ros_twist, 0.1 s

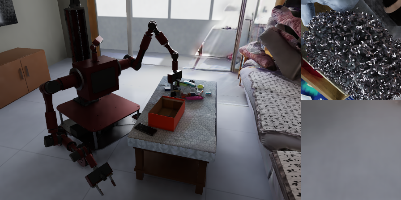R 635 -420 -274, 74 0 -67, -1 -100 -1, 92. L 443 533 58, 7 0 -100, -1 -100 0, 85. Base. Head 40 42. Camera 1497 -982 877, -59 66 -46, 75 67 0

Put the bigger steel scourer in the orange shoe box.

right_twist: {linear: {x: 0.000, y: 0.000, z: 0.000}, angular: {x: 0.00, y: 0.00, z: 0.00}}
right_gripper: {position: 0.092}
left_twist: {linear: {x: 0.000, y: 0.001, z: -0.004}, angular: {x: 0.00, y: 0.00, z: 0.00}}
left_gripper: {position: 0.080}
cmd_vel: {linear: {x: 0.000, y: 0.000}, angular: {z: 0.00}}
head: {pan: 0.00, tilt: 0.00}
